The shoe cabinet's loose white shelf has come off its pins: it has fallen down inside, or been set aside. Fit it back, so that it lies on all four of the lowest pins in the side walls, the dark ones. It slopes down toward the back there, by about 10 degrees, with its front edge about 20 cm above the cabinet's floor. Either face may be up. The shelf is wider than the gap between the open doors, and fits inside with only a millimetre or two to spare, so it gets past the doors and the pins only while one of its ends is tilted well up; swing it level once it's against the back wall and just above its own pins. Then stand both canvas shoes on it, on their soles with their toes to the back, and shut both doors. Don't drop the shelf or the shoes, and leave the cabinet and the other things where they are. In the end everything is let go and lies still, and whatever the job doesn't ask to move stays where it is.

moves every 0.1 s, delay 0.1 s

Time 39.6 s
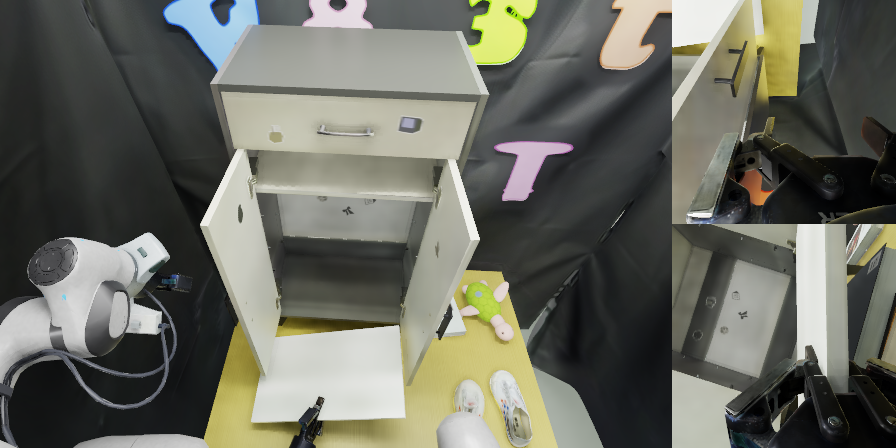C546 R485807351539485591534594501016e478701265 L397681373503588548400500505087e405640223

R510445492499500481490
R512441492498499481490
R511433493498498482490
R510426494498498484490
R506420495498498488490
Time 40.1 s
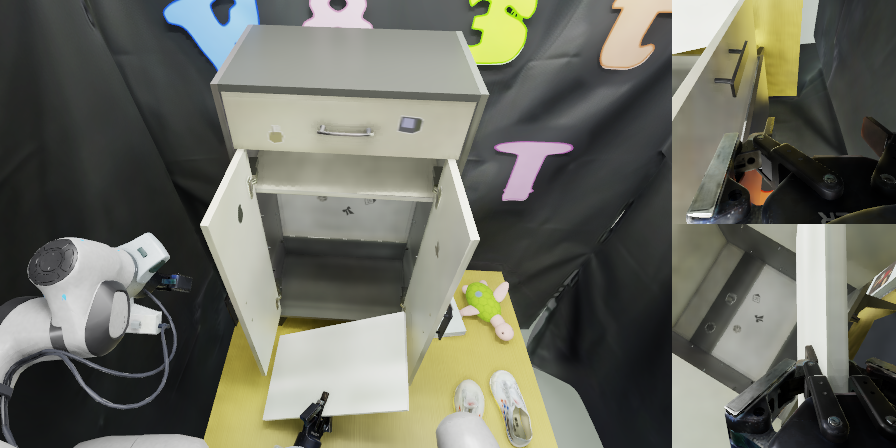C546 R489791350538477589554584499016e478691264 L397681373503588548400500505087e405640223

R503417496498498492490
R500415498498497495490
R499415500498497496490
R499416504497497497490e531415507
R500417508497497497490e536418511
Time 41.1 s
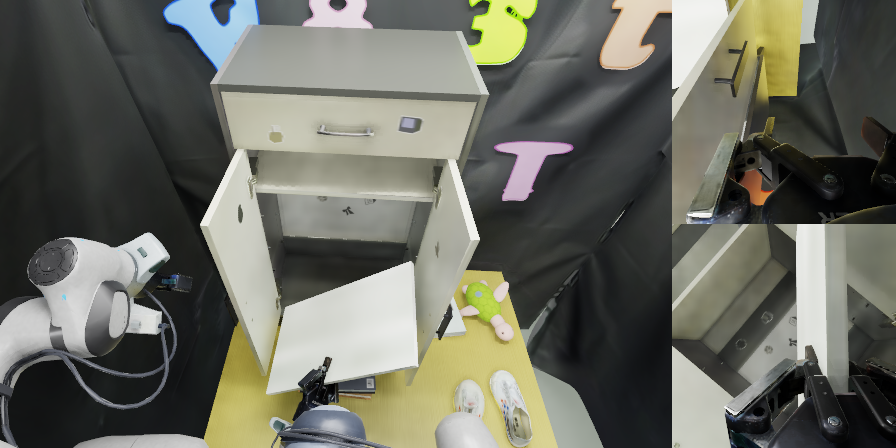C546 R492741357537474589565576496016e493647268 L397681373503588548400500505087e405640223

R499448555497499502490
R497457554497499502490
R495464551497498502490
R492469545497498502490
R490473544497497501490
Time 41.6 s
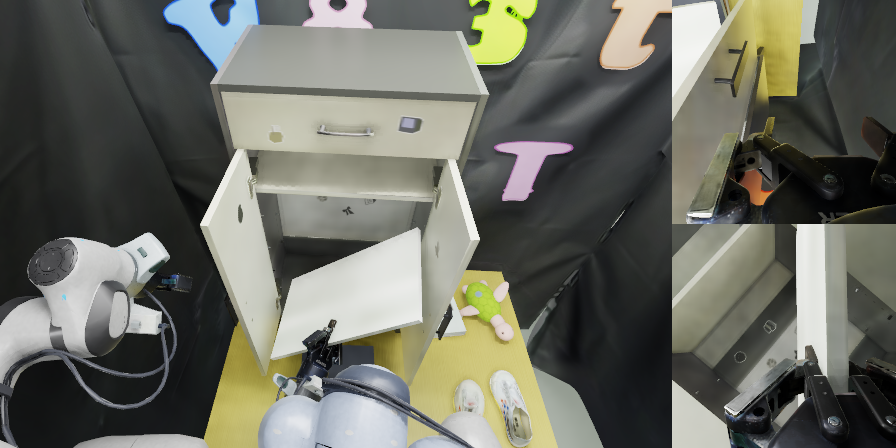C546 R495726376540477589564576491016e503635277 L397681373503588548400500505087e405640223

R488474545498498501490
R485475544498497501490
R484476549499498502490e515491523
R482476553499498502490e513494524
R481477552499499502490
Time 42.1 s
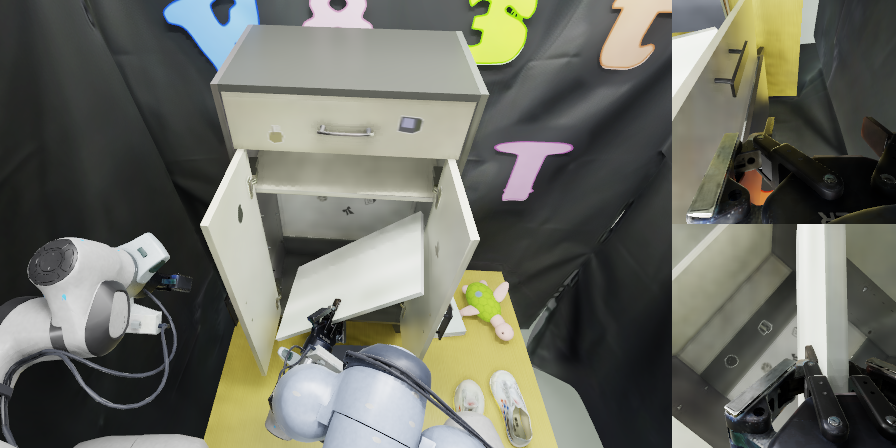C546 R498722390542481589564575485016e507631284 L397681373503588548400500505087e405640223

R481478555499499502490
R480478556499499502490
R479479554499498501490
R479479557500498501490
R479480560500498500490
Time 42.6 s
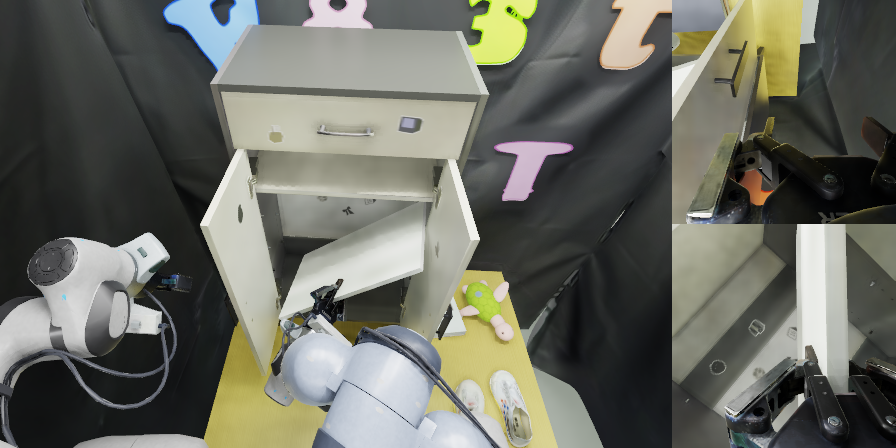C546 R500721405547487587561576478016e509631291 L397681373503588548400500505087e405640223

R477482555501497500490
R476483557501497499490
R477484557502497499490
R478484557502497499490
R478484554503497499490
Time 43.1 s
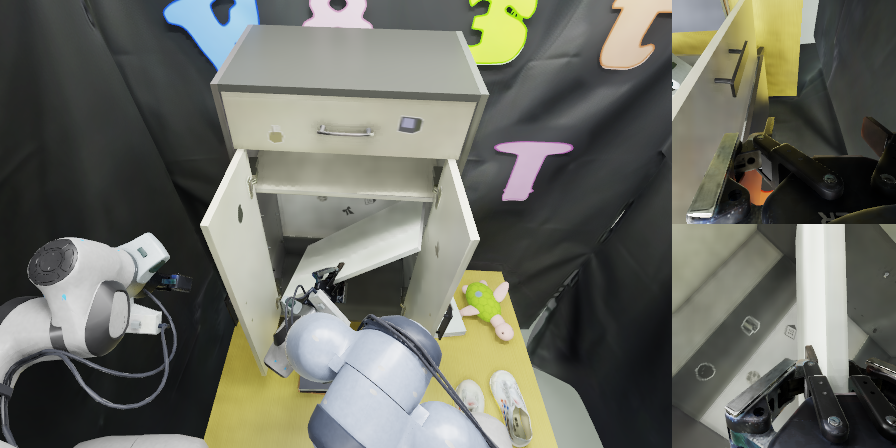C546 R501720419550492586560575472016e509633297 L397681373503588548400500505087e405640223

R479483550503496499490
R478483540503496499490e496511516
R478483535503496499490
R478483532503496499490
R478483531503496500490
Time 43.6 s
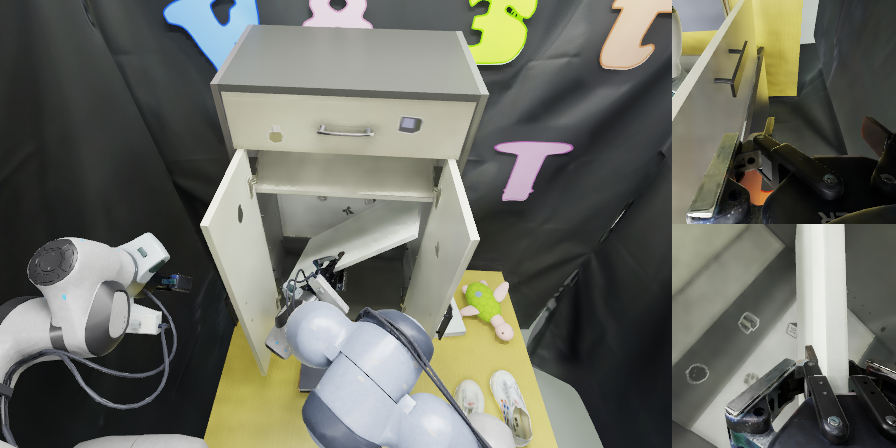C546 R501720429552493585560574470016e507637301 L397681373503588548400500505087e405640223

R478483531503496500490
R478483530503496500490
R478484530503496500490
R478484529503496500490
R478484528503496500490
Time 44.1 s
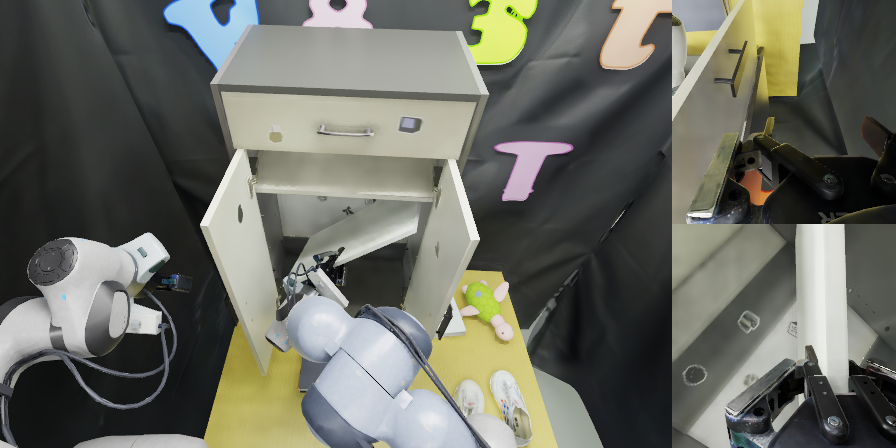C546 R501720433552494585559574469016e506638303 L397681373503588548400500505087e405640223

R478484525503496500490
R478484522503496500490
R478484520503496500490
R478484518503496500490
R478485517503495500490
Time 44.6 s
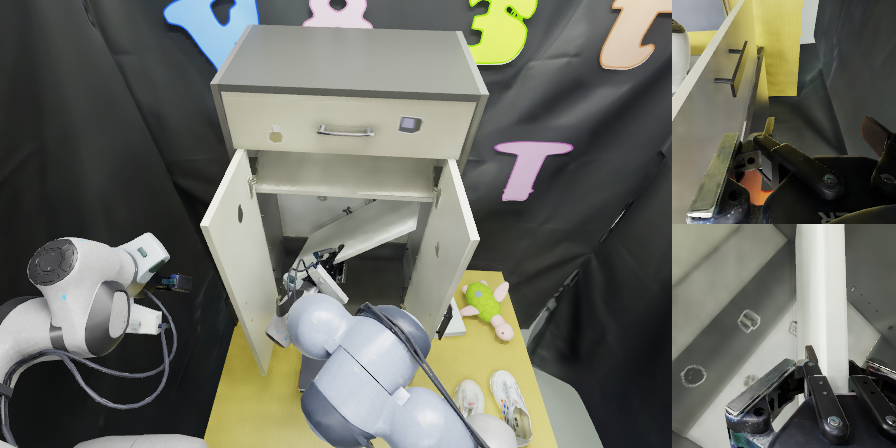C546 R501719436552494585559574469016e506639305 L397681373503588548400500505087e405640223

R480487514503495499490
R485491509502496499490
R492496504
R498500500
R502502499
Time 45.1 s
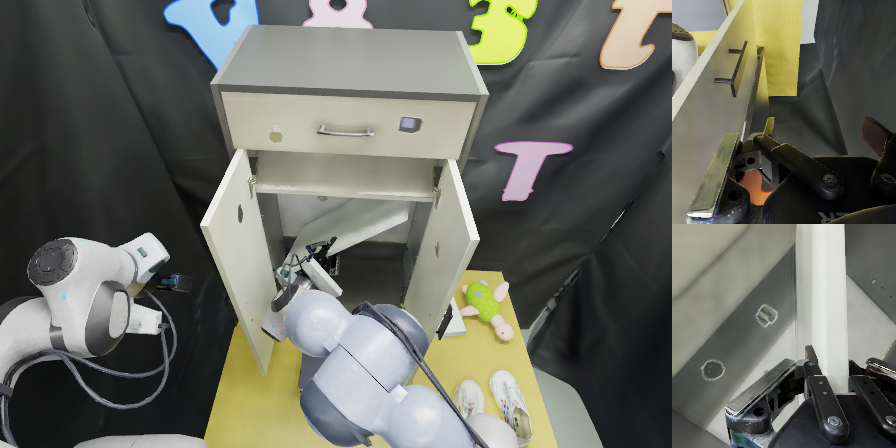C546 R495715440549491587561575473016e506640306 L397681373503588548400500505087e405640223

R503501498
R502500498
R502500498
R501499498
R501500498
R503500500500500501490
R505500502499500502490
R507500504499500503490
R508500506499501504490
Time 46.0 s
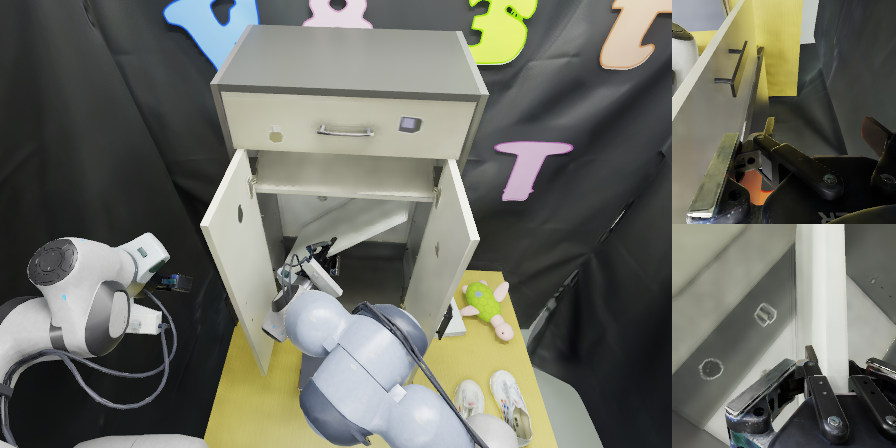C546 R495716440549492587561574473016e506640306 L397681373503588548400500505087e405640223

R506501507499501505490
R504502507499500507490
R498506506500500509490
R494511505501500510490
R492516505500500512490
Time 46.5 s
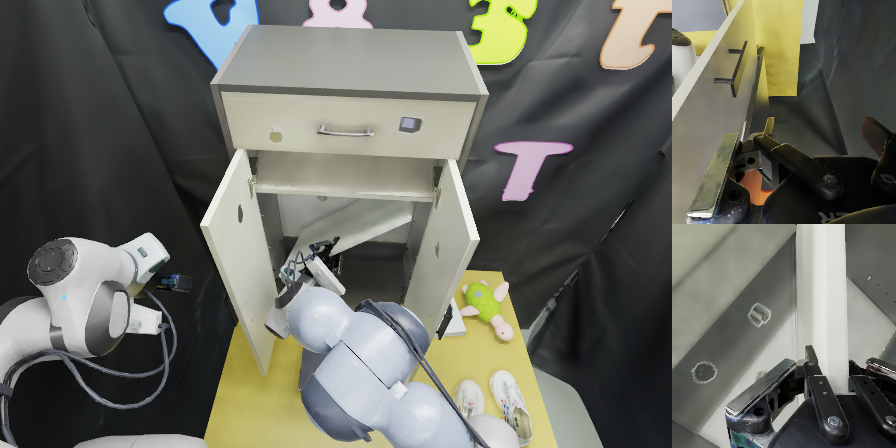C546 R497718442549494587558576472016e506640307 L397681373503588548400500505087e405640223

R490520505500500512490
R492523505501500513490
R493525505501500512490
R496527505502500512490
R498527504503500512490
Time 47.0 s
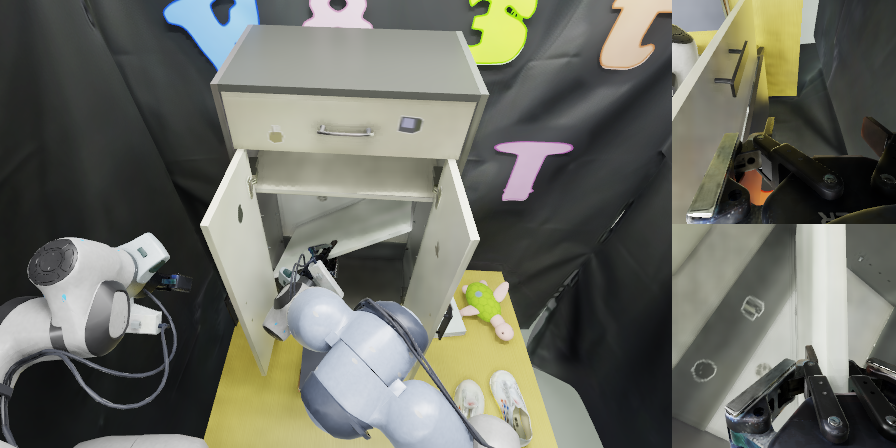C546 R495723442548499588550582474016e506641308 L397681373503588548400500505087e405640223

R499527504503500511490
R499526504503500511490
R498524504504500511490
R497522504504499510490
R496521504505499510490
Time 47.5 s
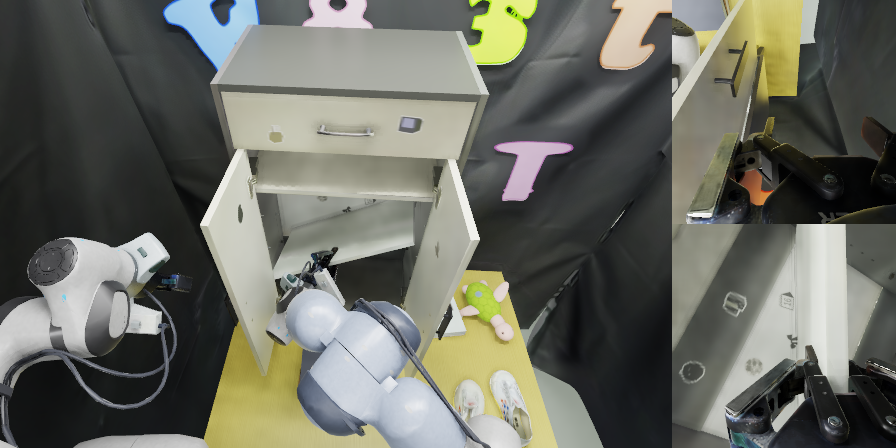C546 R496732442547502588541588476016e504645310 L397681373503588548400500505087e405640223

R494520504505498510490
R495518504506498509490
R496517503506498509490
R498517502506499509490
R499517501506499509490
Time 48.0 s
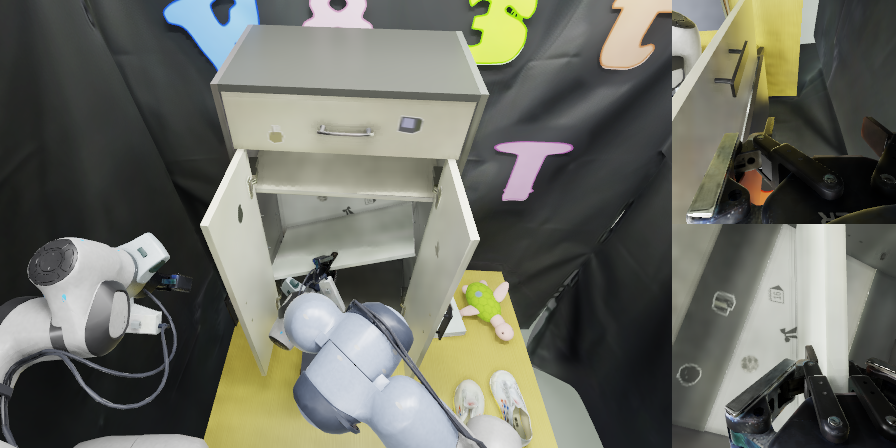C546 R495738442544502590533593482016e502648312 L397681373503588548400500505087e405640223

R500517501506499509490
R500517500507499509490
R500518500506499509490
R501519499505500509490
R502520499504500509490
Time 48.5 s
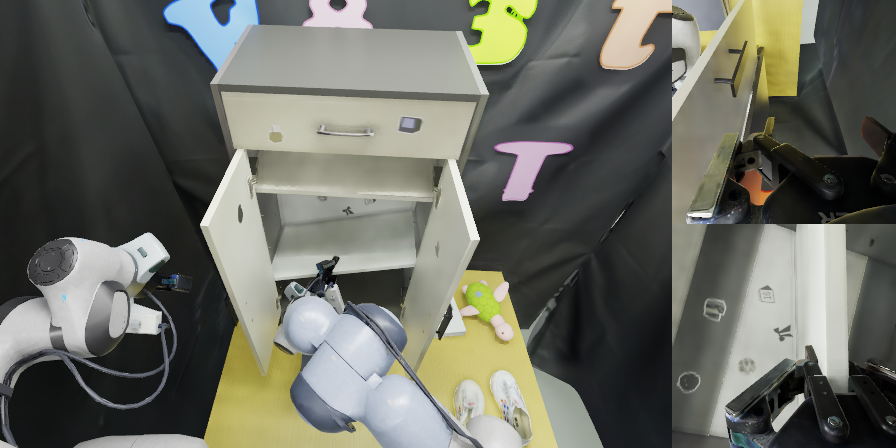C546 R496744442543502590524596487016e500651313 L397681373503588548400500505087e405640223

R503521498504500510490
R504523498503500511490
R505526498502501511490e501509510
R505526498501501511490
R504527498501501511490
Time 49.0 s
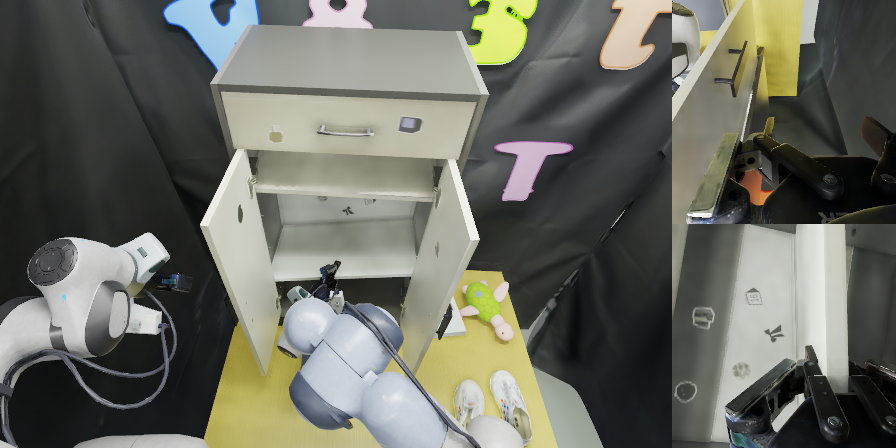C546 R497750442542503591514598490016e500654315 L397681373503588548400500505087e405640223

R504527497500501511490
R504526498500501511490
R504525498499501510490
R504524498498502509490
R503522498498502508490
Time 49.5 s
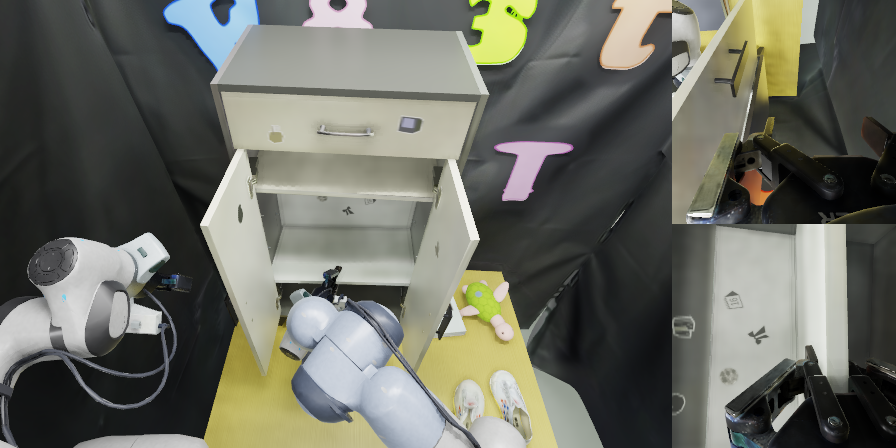C546 R498758443541509591504599489016e500657318 L397681373503588548400500505087e405640223

R503521499497502507490
R503520499497502507490
R503520499496502506490
R504517498497502505490
R504519497496502504490
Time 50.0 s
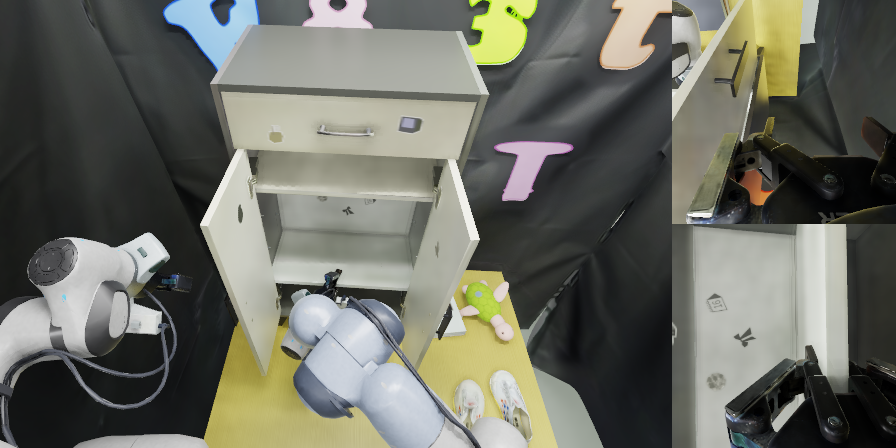C546 R498762443540514591498599486016e501658320 L397681373503588548400500505087e405640223

R504522496495502504490
R504525496494502504490
R505528495493502505490
R505529495493502505490
R505529495493502505490
R505529495493502505490
R505529495493502505490
R505529495493502505490
R505529495493502505490
R505529495493502505490
R505529495493502505490
R505529495493502505490
R504529493493502505517
R504529491493502505517
R503528487493502505534
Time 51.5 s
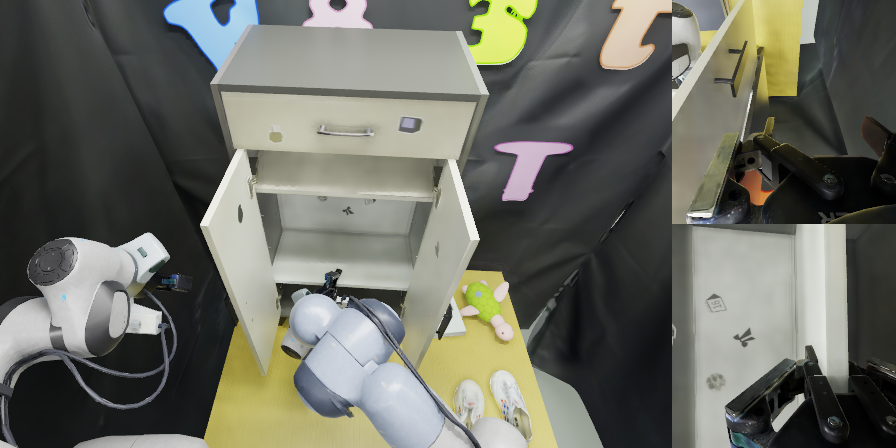C546 R498762443540514591498599486020e501658320 L397681373503588548400500505087e405640223

R502529482492502505527
R499527469492502504530
R495525457492502504518
R493521446493502503522
R494518438494502503510
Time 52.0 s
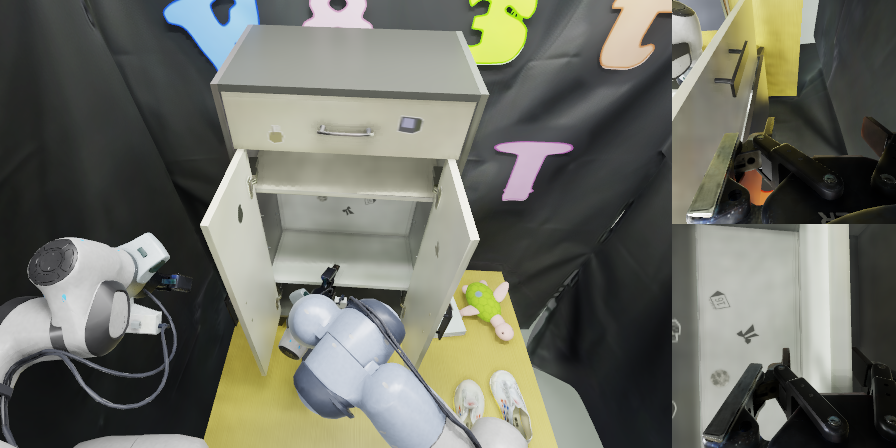C546 R495761442539513591498599487063e501656319 L397681373503588548400500505087e405640223

R497515434495502503516
R500513433495503503508
R506512432494506504514
R511510431493508506508
R520508431491511509507
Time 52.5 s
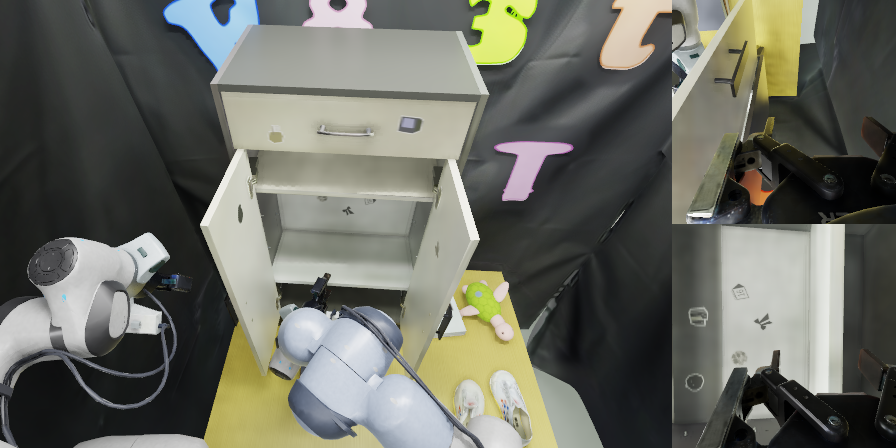C546 R489755428538508592501600491084e500650310 L397681373503588548400500505087e405640223

R527507432490513512500
R531507436489513513500
R534506436488514514500
R535506435488515515500
R535506433488516516500
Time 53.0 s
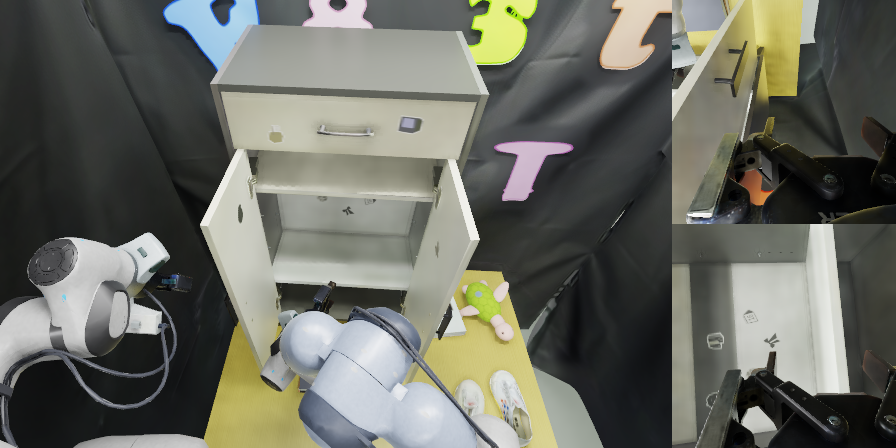C546 R494747414546513588491599490087e506639304 L397681373503588548400500505087e405640223

R528511442489512514500
R526510441489512514500e534470486
R527509439489513514500
R529507436488515516500
R524511445489512514500
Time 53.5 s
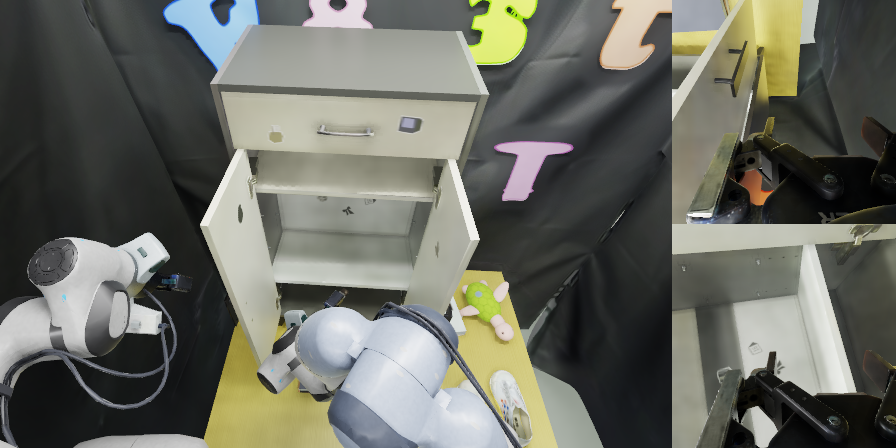C546 R503740401555523580477597487087e516628299 L397681373503588548400500505087e405640223

R524509445489512514500
R526508443489512514500
R527506439488514515500
R521509447489511513500
R521506446489510514500
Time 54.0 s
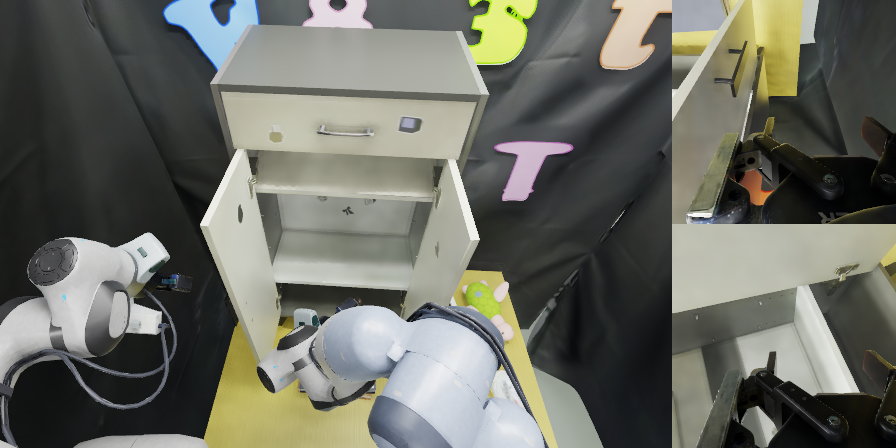C546 R511734390562534571464592488087e529620293 L397681373503588548400500505087e405640223

R523504445488511515500
R525502441488512516500
R520505449489509514500
R524499443489511517500
R531494435488513519500
